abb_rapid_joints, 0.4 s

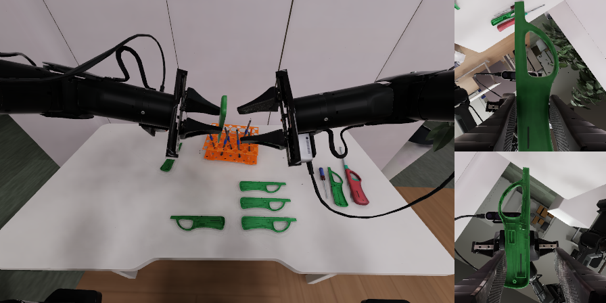R joints 14 85 -53 84 63 31, 269 -29 303, 10 95 -29, -82 -9 -56, 49. L joints -17 86 -53 -85 56 -33, 288 29 298, 18 -93 -33, 86 -2 51, 31. Camera 22 2 479, 71 1 -70, 2 -100 1
T_ROB_R: MoveAbsJ [14.5,85.2,-53.0,84.0,62.7,30.6], vmax, fine, tool0;
T_ROB_R: g_MoveTo 48.8;
T_ROB_L: MoveAbsJ [-17.3,86.1,-53.0,-84.6,56.2,-33.0], vmax, fine, tool0;
T_ROB_L: g_MoveTo 31.3;

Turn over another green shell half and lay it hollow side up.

T_ROB_R: MoveAbsJ [13.4,84.5,-51.7,88.5,63.2,33.7], vmax, fine, tool0;
T_ROB_R: g_MoveTo 49.3;
T_ROB_L: MoveAbsJ [-17.3,86.3,-53.0,-84.6,56.2,-33.2], vmax, fine, tool0;
T_ROB_L: g_MoveTo 21.2;
